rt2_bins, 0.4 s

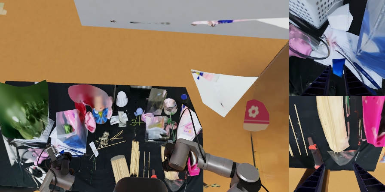R 279 -186 132, 0 0 -100, 0 -100 0, 59. L 360 450 54, 61 34 -72, 55 -83 8, 30. Camera 47 -34 1371, 48 1 -88, 4 -100 1

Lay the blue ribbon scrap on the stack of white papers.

0 128 128 128 128 128 128 106 133 132 118 128 128 128 194
